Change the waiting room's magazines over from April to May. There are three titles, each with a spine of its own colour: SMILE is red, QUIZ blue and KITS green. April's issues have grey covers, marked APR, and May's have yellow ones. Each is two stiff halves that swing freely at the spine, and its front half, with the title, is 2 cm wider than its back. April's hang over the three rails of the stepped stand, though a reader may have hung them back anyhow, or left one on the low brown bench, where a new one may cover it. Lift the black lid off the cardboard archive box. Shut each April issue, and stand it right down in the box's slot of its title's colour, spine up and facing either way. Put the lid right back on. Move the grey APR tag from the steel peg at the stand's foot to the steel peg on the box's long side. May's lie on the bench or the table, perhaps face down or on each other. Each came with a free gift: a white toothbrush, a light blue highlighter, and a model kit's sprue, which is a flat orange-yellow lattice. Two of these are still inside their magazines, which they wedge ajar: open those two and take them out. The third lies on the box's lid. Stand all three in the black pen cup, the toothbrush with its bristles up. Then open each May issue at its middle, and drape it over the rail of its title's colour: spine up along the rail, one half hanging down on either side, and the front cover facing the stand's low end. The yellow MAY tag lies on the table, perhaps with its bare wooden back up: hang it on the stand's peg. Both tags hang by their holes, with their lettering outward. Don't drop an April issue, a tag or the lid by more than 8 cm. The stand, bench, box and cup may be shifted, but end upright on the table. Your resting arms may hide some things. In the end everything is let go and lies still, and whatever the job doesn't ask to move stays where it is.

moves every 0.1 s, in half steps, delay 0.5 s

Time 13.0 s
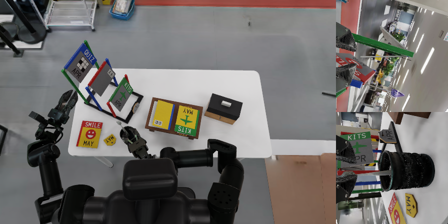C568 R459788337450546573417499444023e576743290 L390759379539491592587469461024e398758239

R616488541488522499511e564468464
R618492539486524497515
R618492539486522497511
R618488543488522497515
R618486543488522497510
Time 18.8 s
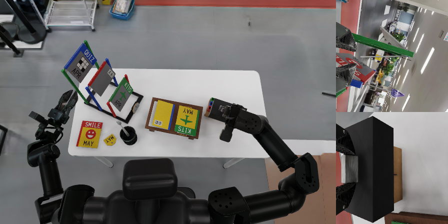C568 R593779362516587547406500533050e623703262 L390759379539491592587469461024e398758239

R560590466
R553586493
R526574504
R512564499
R500544496
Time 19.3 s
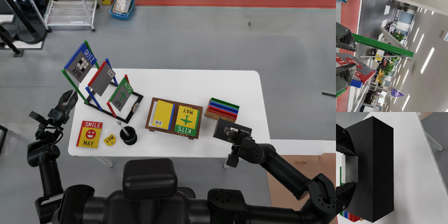C568 R601790338516586548405500531050e628691243 L390759379539491592587469461024e398758239

R500528498
R500512500
R500504500
hold
hold
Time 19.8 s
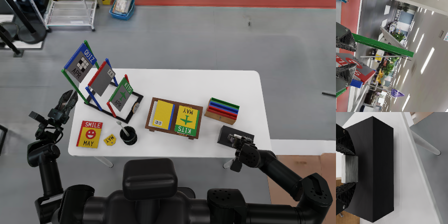C568 R610808336516587547405501532050e627696245 L390759379539491592587469461024e398758239

R500500502502500500523
R500500502502500500523
R500502498500500502519
R500502496500500502508
R502502496
